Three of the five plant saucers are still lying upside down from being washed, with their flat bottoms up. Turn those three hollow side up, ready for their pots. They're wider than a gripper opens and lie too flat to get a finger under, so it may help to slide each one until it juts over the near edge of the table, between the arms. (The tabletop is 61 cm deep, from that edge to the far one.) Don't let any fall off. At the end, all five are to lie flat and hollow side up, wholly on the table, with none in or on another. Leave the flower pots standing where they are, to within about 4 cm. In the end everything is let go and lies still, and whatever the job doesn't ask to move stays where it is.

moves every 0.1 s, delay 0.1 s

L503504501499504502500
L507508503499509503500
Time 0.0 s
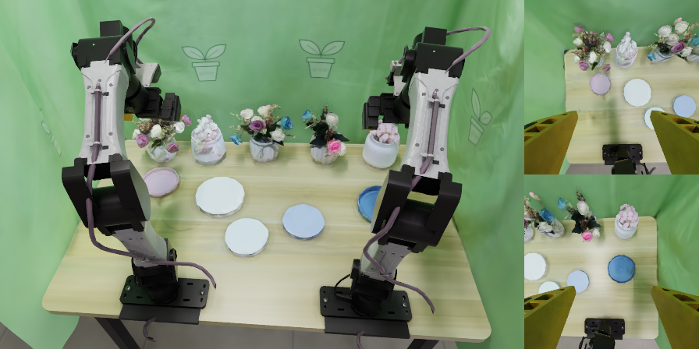C546 R571632413503588547600501493094 L435631424505588547600499491094

L511515505497516506500
L516518507497522508500
L518520507497525509500
L518521506497526510500
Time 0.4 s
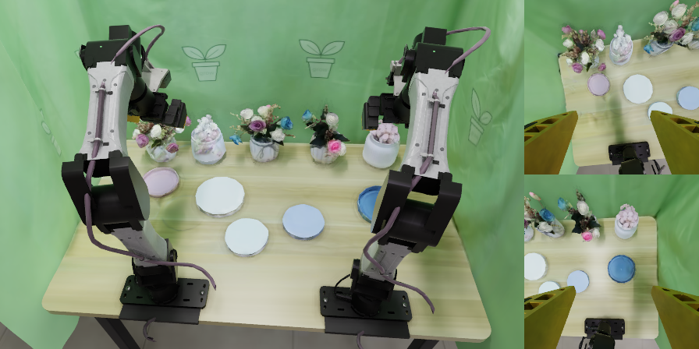C546 R571632413503588547600501493094 L438635425508590543597503477094

L518521505497526510500
L518521505498526510500
L518521504498527510500
L518520503498527509500
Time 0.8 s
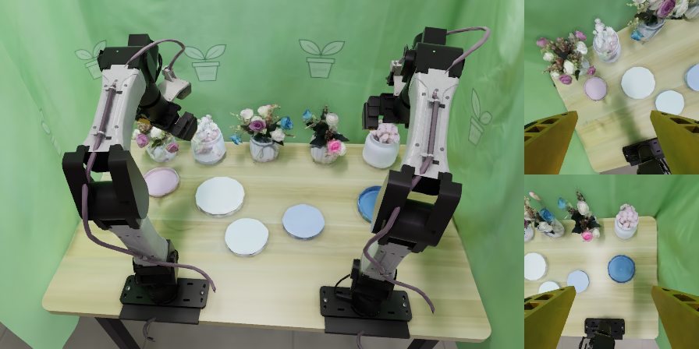C546 R571632413503588547600501493094 L444642426510592538587510452094

L519521502498527509495
L519521502498527509495
L519521500498528509500
L519521500498528509500
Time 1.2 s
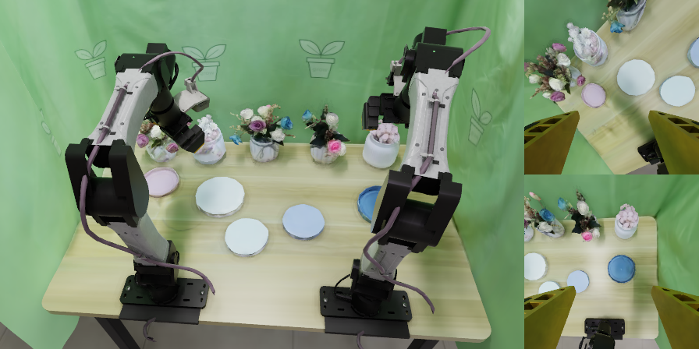C546 R571632413503588547600501493094 L451650426511594531568516428090

L519522498498528508500
L519522498498528508500
L518522496498527508500
L518522496498528507500
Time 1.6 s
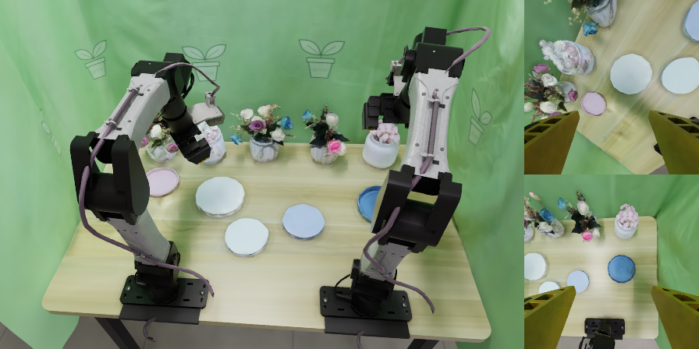C546 R571632413503588547600501493094 L456656426512596526548518414090

L518521495498528507500
L518521495498528507500
L519522493499528507500
L518522492499528506500
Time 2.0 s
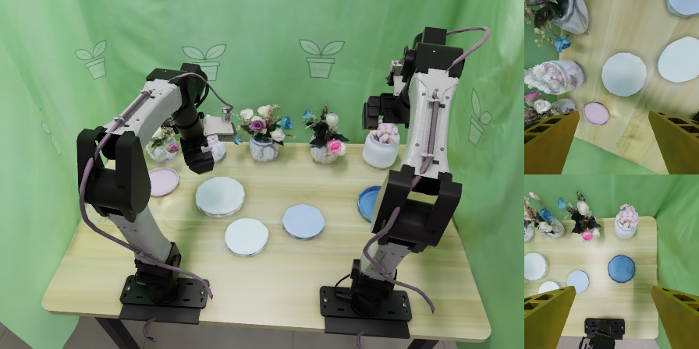C546 R571632413503588547600501493094 L461662424511597520522518404090

L517522491498528506495
L516521491498528506495
L516522490498528506500
L516521489498528506500
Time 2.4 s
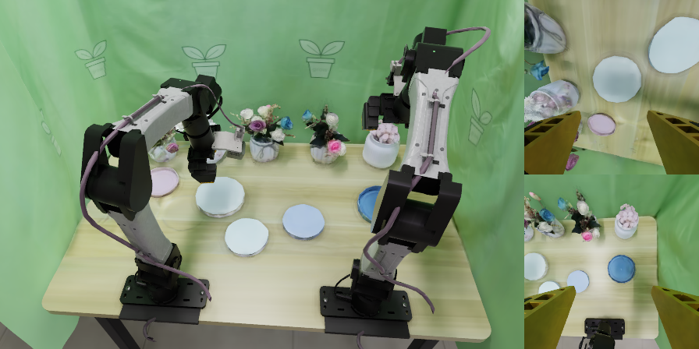C546 R571632413503588547600501493094 L467670421510598515491516402086

L516521488498528506500
L515521488498528505500
L514522487498528505500
L513521486497528505500
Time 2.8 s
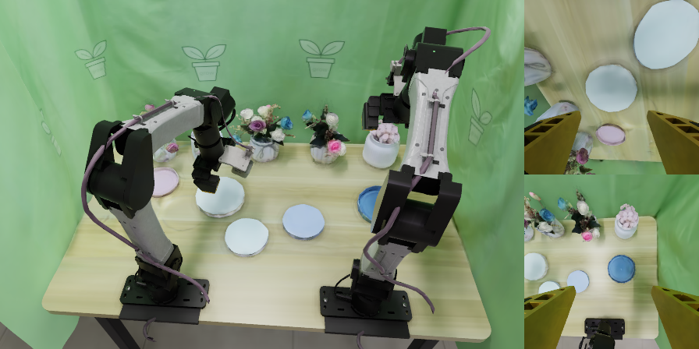C546 R571632413503588547600501493094 L471677417508599510464512408086

L513521485497529505500
L513521485498529505500
L512521484498529504500
L511521483497528504500
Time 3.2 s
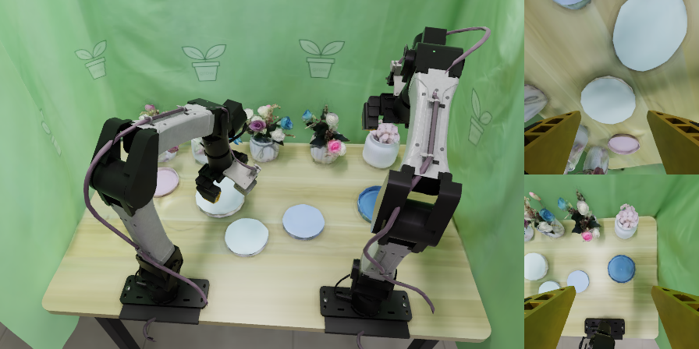C546 R571632413503588547600501493094 L474682413505600506442508419086

L507514489498520503500
L506513489498519503495
L506512490498518503495
L506513488498518503500
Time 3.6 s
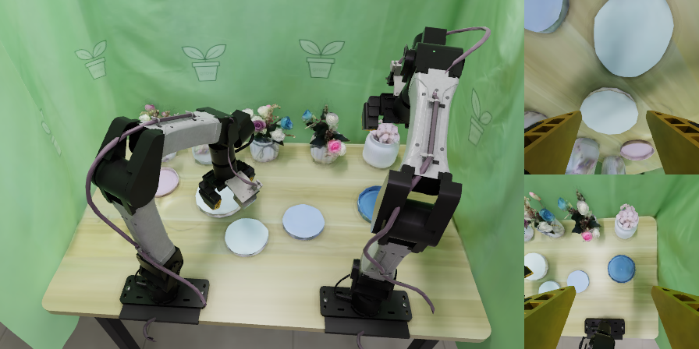C546 R571632413503588547600501493094 L477687409502600503424503435081

L505510492498513502500
L504508493499512501500
L504508493499511501500
L504509491498512501500
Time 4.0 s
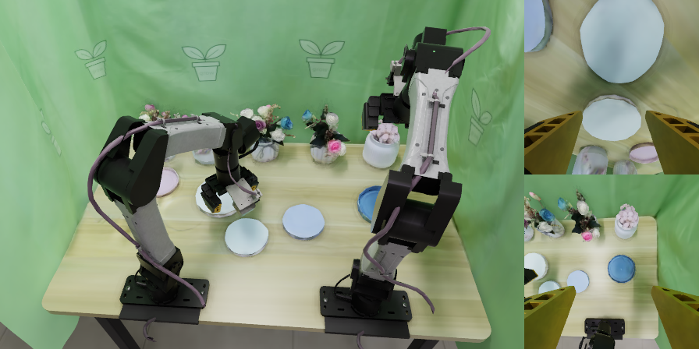C546 R571632413503588547600501493094 L477689407501600501418501443081

L505509491498511501500
L505509492498511501500
L504508492498510501500
L503506494499507501500
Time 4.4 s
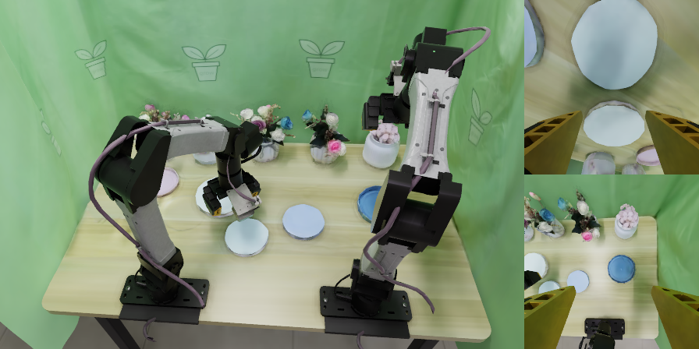C546 R571632413503588547600501493094 L478691405500600500413500451081

L503505496499505501500
L502504497500504501500
L502503498
L502502498
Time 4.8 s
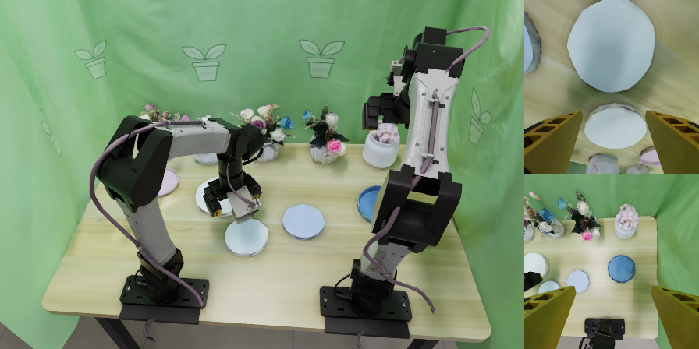C546 R571632413503588547600501493094 L479692405499600500411499454081

L502502498
L501502498
L500502498
hold
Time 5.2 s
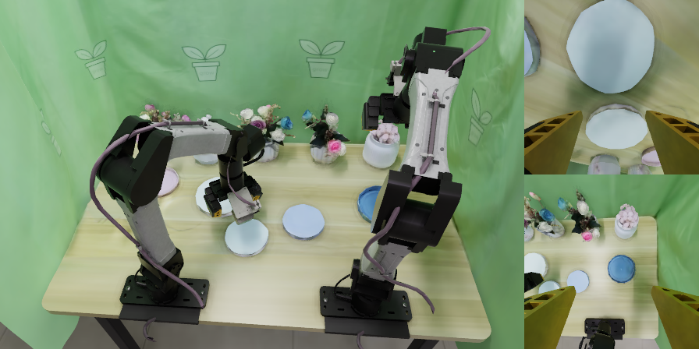C546 R571632413503588547600501493094 L479692404498600500410499456081

hold
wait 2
R498504502499496498500 L501509500
R496509504498491497500 L503517500
R493515508496484494500 L502525498
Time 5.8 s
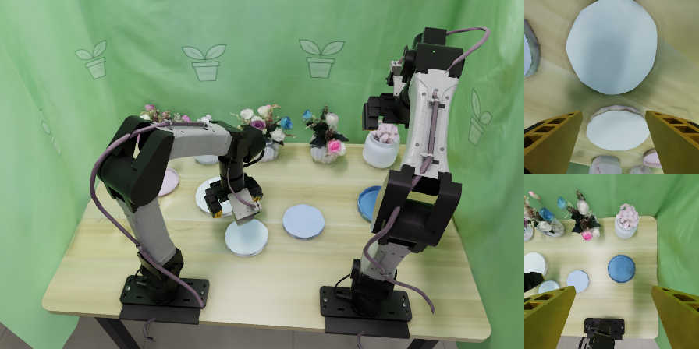C546 R571632412503589546600500494094 L479694405499600501410499457081

R490519511496479492500 L502528498498500500500
R488521512495475491500 L502522495
R488521510495474490500 L502515491
R488521510496474490500 L506507485499501500500
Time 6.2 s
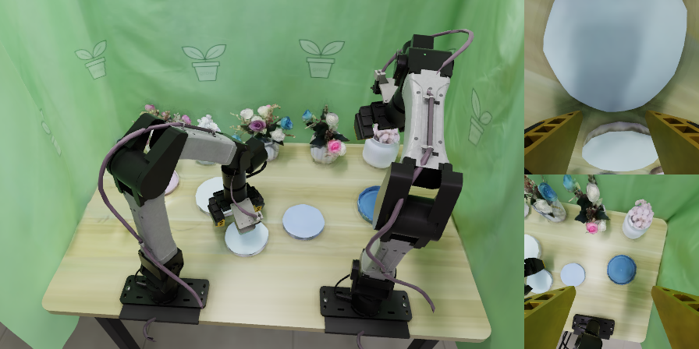C546 R567639415499591541599495514094 L480703404498600500409499458081

R488522509496473490500 L509502481499502499500
R488522508496473490500 L513499473500506499500
R488522508496473490500 L515498466500510499500
R488522507496473490495 L516498460499512499500
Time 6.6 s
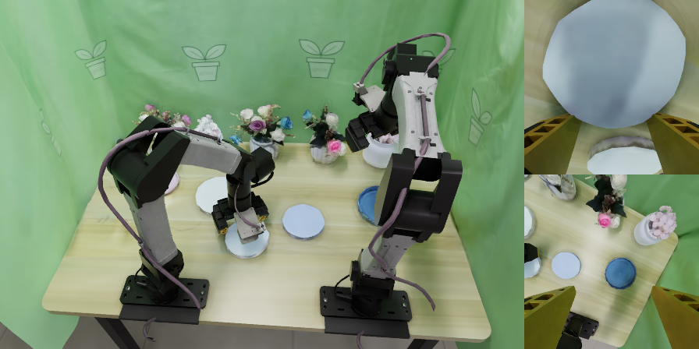C546 R562647418495594535589488544094 L484705396497600501406498467081

R488522506496473490495 L515498459499511498500
R488523505497473491500 L512498458498506498500
R487523505497473491500 L511498457498501498500
R487523503496472491500 L510498458498497498500
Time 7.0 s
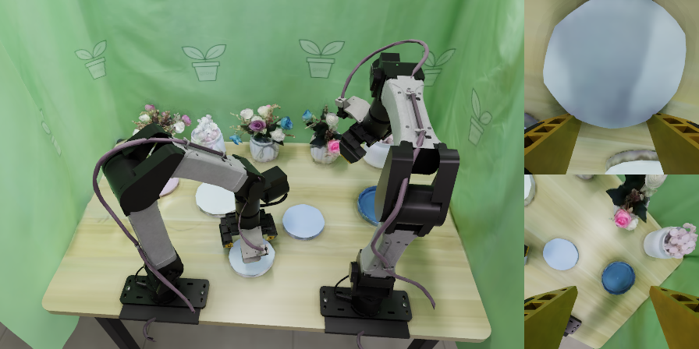C546 R559654420494595530576485564090 L488705385497600502402498480081

R487523503496472491500 L510498457497496498500
R487523502496472492500 L509498456497495498500
R487523501497472492500 L509498456497495498500
R487523500497472493500 L509498455497495498500
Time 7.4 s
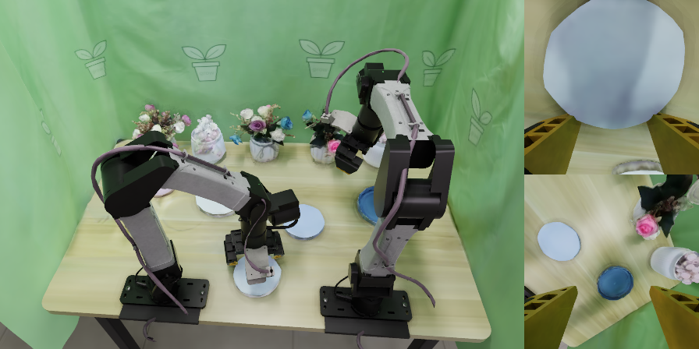C546 R554662420494597523551484585090 L492705370497600503401498484081

R487523500497472493500 L509498456497495499500
R486523499496472493495 L509498457496496499500
R486523498496472493495 L510498459497497499500
R487523497496472493500 L509497466497498499500
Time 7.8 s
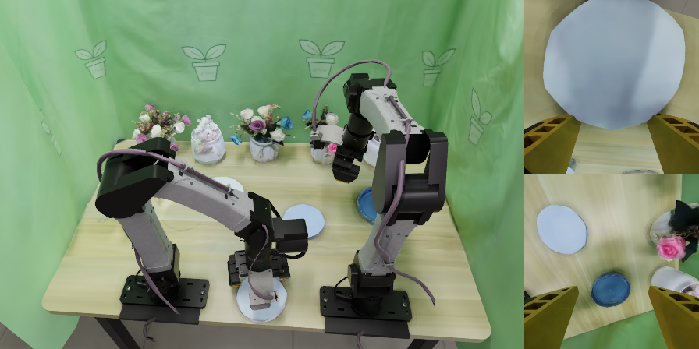C546 R550669420493598517528485595086 L495705358498600503401499487081

R488523496497472494500 L510497470497498499500
R488523495497471494500 L509497480497497499500
R487523494496471494500 L508497487496497499500
R487523493496471495500 L507493498496497499500
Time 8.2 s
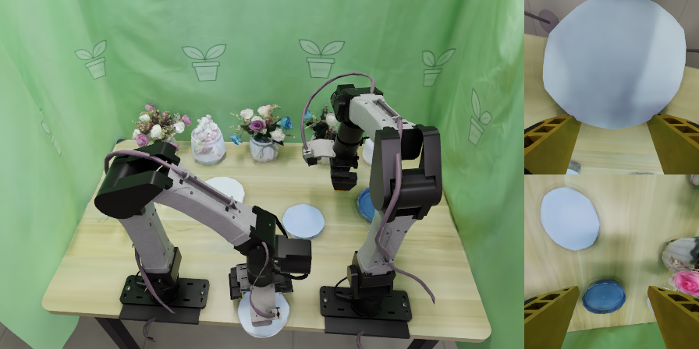C546 R545676418494599512500488599085 L496705351498600504401499488081

R488523493496472495500 L507489504496497498500
R489523492496472495500 L509475501501493493500
R489523492496471495500 L511461499505488488500
R489523490496471496500 L515458492510484481500
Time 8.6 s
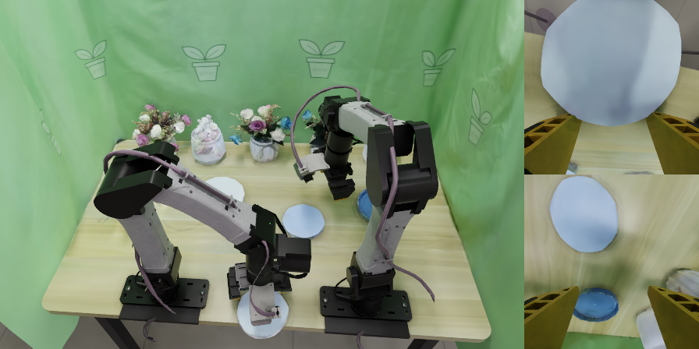C546 R541684415496600505469494595085 L494702350497600505401498485081

R490522490496471496500 L518463487512482478500
R490521489496471496495 L513473484512479479500
R490522489496471496495 L509479485513476480500
R494515493497479497500 L507482485513475480500
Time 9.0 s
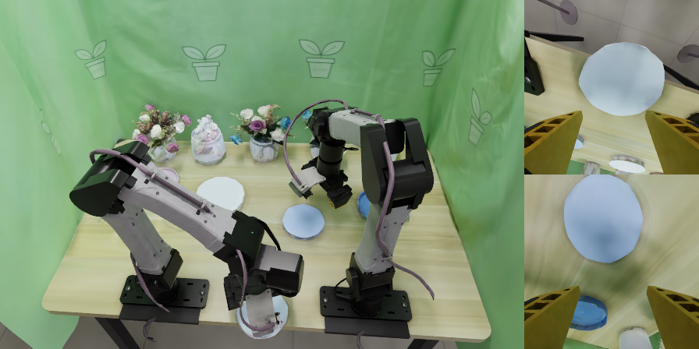C546 R537691412498600499443499582081 L496695343514597518405518476081

R498508496498487498500 L507483485513474479500
R500503500500494498500 L508484486513474478500
R500502500500496499500 L510485485512473477500
R500502500 L512485483511474475500
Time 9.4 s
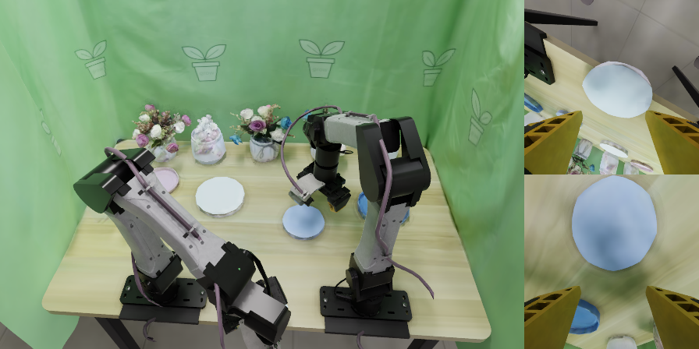C546 R537692411499600498436501577081 L494694337522592533412533467081

R500502500 L513486481511475473500
R500502500 L512489481510475473500
R500502499 L511491481510476472500
L510493481508478472500
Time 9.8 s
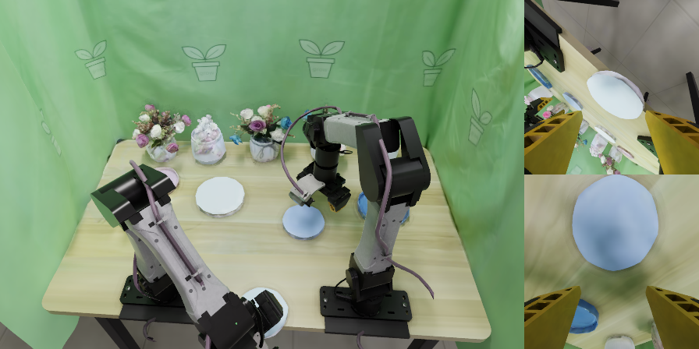C546 R537693411500600498434501576081 L494694331529580552425553460081

L510495482506481474500
L510495484503483476500
L511493488500488481500
L510493489499490483500
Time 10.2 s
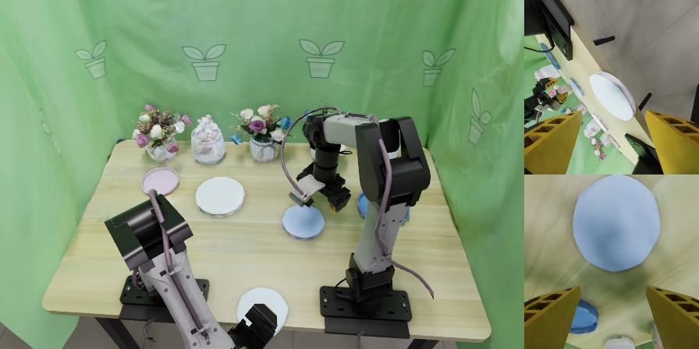C546 R537693411500600498434502575081 L493695327532568566442569457081

L508494489501492485500
L507496488502493486500
L507497487502493487500
L507497487501492487500
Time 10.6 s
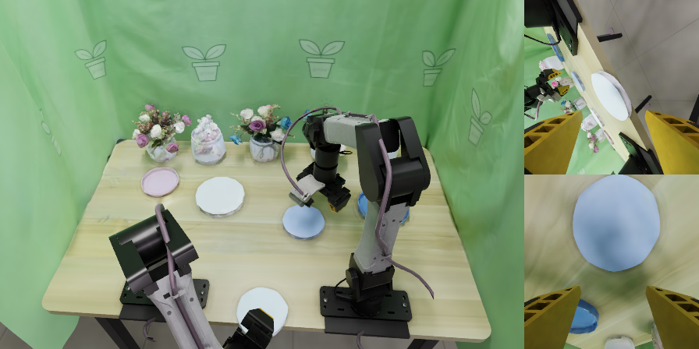C546 R537693411500600498434502575081 L493696325532563571451575456081

L508496489500494488500
L508496491499496489500
L508494493498498491500
L508494494498499493500
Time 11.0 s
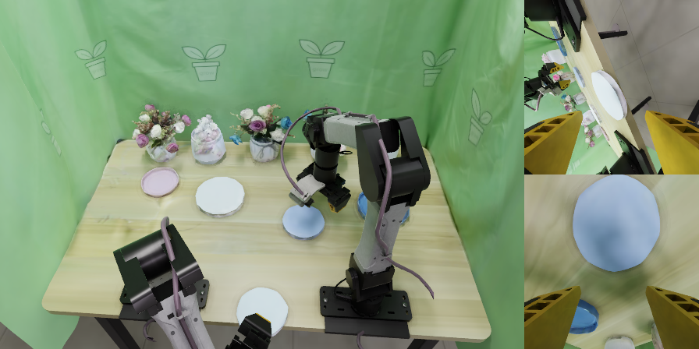C546 R537693410500600498434502575081 L493697323532559574458579455081

L508493494499499494500
L508494495499500495500
L506496496499500496500
L504497498
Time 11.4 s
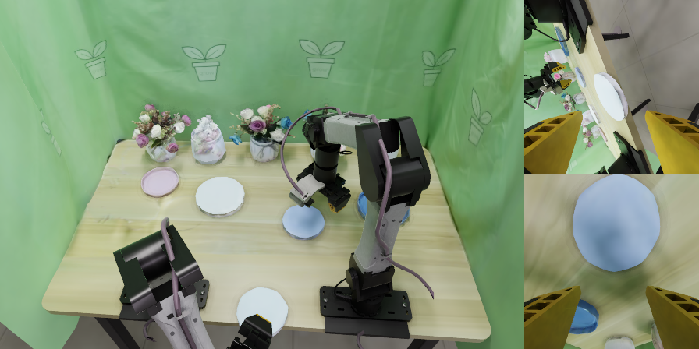C546 R537693410500600498434502575081 L494696322534559574461580454081

L502498498
L501499499
hold
hold
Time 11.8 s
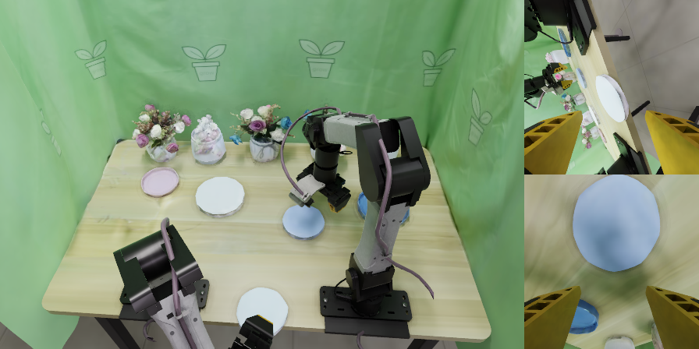C546 R537693410500600498434502575081 L495695321535558573463580454081

L499503503502497498500
L498506506504495495500
L496511509507491491500
L495513511509488488500
L496515514508487485495
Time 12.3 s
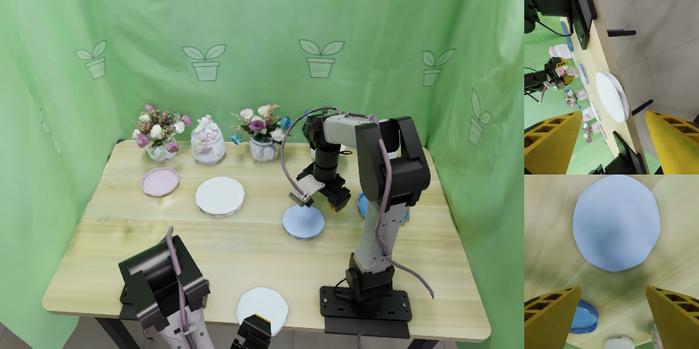C546 R537693410500600498434502575081 L493698325532549581469586460081

L498514516507487484495
L502509521504490487487
L506505525501494491489
L506498521500496495460
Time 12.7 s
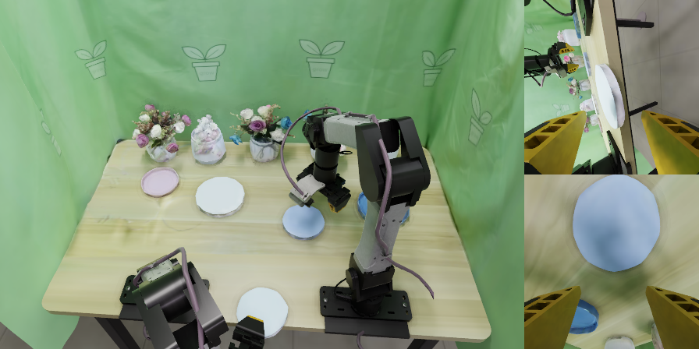C546 R537693410500600498434502575081 L494702329530540586485591463067

L501492515501498498460
L499487507500499499460
L498483506499499499471
L498481504498499499484
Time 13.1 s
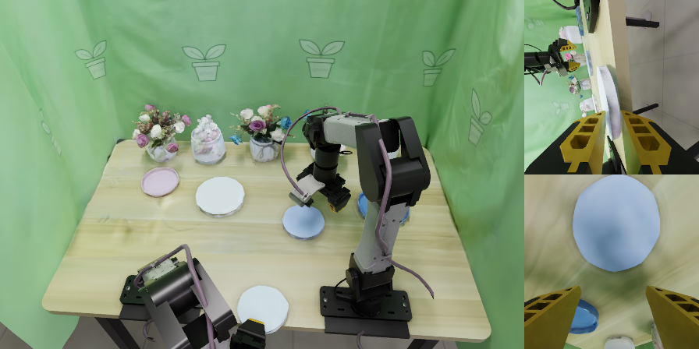C546 R537693410500600498434502575081 L495701332530538588485593465016

L498483503496498498485
L497489503497498499486
L497494503497497499487
L498487512492496497490
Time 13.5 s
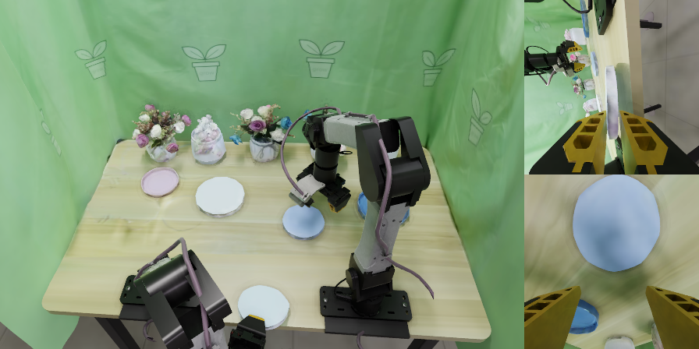C546 R537693410500600498434502575081 L495697332531537588485593466013

L499479521487494496490
L500467536481491494490
L500461545479491495490
L497463548479492496490
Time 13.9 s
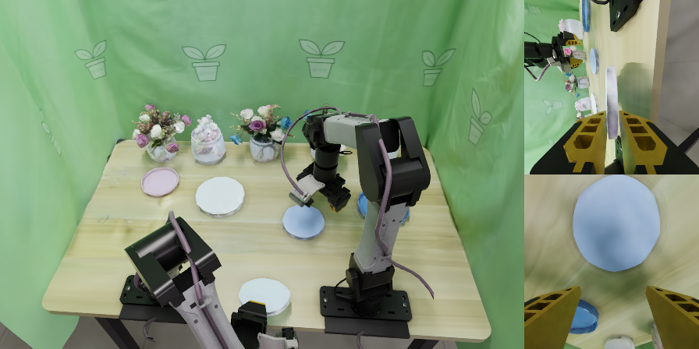C546 R537693410500600498434502575081 L496690338528548583496587451013

L494468547480494497490
L491481537485496500490
L490491526490499503490
L490499518493501505490
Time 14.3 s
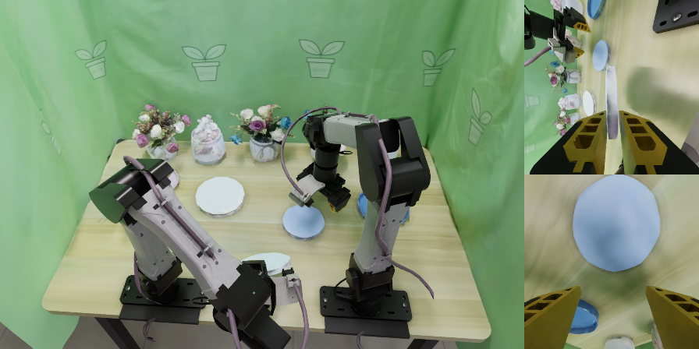C546 R537693410500600498434502575081 L497677352526564573509573433012

L490502514494500505490
L491501513495500503490
L492501511495500502490
L492501512494499501490
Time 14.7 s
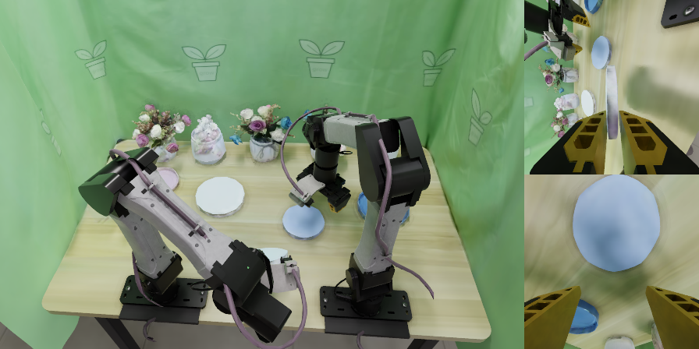C546 R537693410500600498434502575081 L496677356524567570509570429012

L492501512494499501490
L492502509496500501490
L493503505497501502490
L494504504
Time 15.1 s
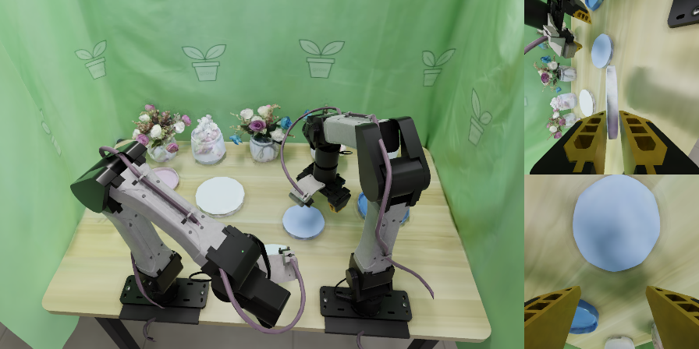C546 R537693410500600498434502575081 L495676358524570568510568427012

L494504504
L494504504
L494504503
L496503502
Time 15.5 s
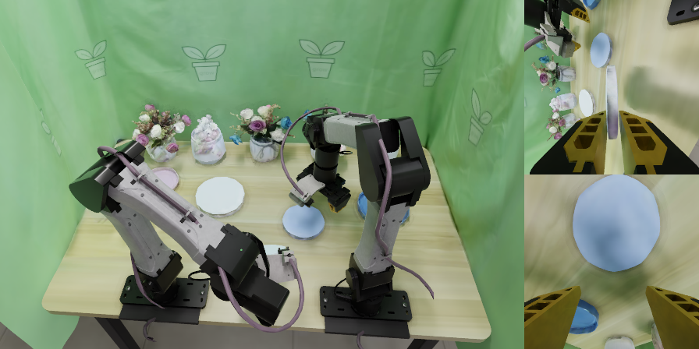C546 R537693410500600498434502575081 L494677358524571567509567426012

L498502501
hold
hold
hold
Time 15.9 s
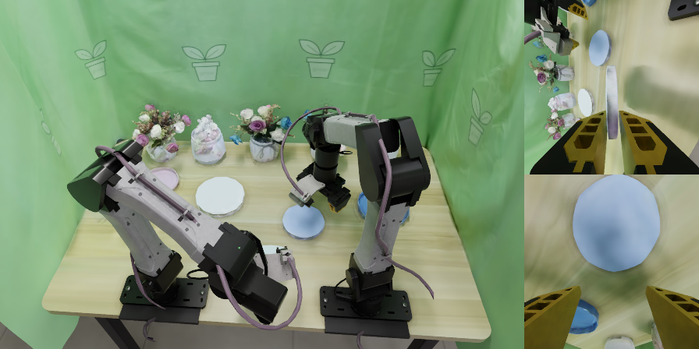C546 R537693410500600498434502575081 L494677358523571566508566426012

hold
R499509501 L496496514493497497490
R499517502 L491493527486494495490
R500526500 L485490534481493494490
R500529499 L482493532479496496490
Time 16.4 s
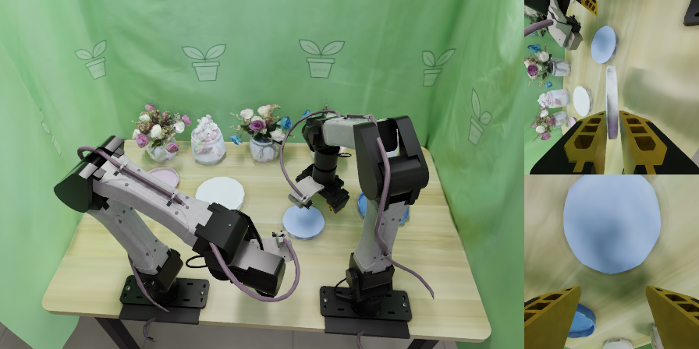C546 R536698412500600499434500575081 L492674367524577559524554419012

R497522495 L479498527478499498490
R495514492 L478500523477501499490
R489506486500499499500 L478502519476503497490
R486502482500498500500 L480503515474504495490
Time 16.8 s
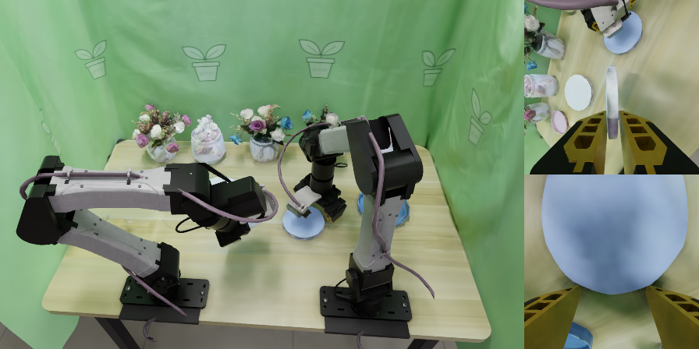C546 R535704410500600498433502574081 L484672379523585547538536415012

R482499474500494500500 L482503511473505493490
R480498467500490501500 L484502507473506491490
R478498463500486501500 L486497506474507488490
R478498463500485501500 L489491508476506484490
